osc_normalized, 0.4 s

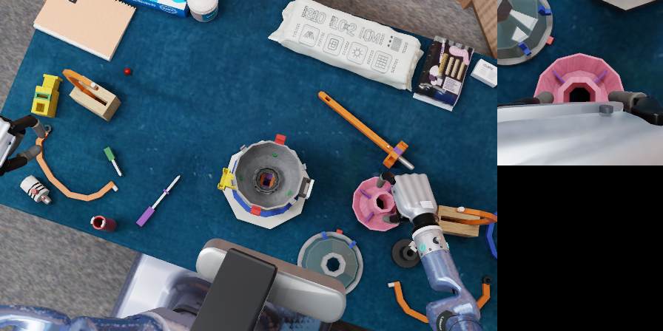R 447 -260 73, -23 44 -87, 88 47 0, 62, tips -23 66 137, -29 145 136, -29 84 76, -47 87 73, -63 88 64. L 287 420 310, 33 -65 -69, 91 3 41, 14, tips 31 90 131, 37 124 129, 36 85 76, 53 87 71, 71 91 66. Camera 214 -22 1363, 16 6 -99, 35 -94 0

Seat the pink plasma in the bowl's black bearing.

[-0.001, -0.001, 0.000, 0.011, 0.001, 0.003, 0.60, 0.000, 0.052, -0.009, 0.002, -0.052, -0.006, 0.000, 0.000, 0.000, 0.000, 0.000, 0.000, 0.000, 0.000, 0.000, 0.000, 0.000, 0.000, 0.000, 0.000, 0.000, 0.59, 0.000, 0.000, 0.000, 0.000, 0.000, 0.000, 0.000, 0.000, 0.000, 0.000, 0.000, 0.000, 0.000, 0.000, 0.000]
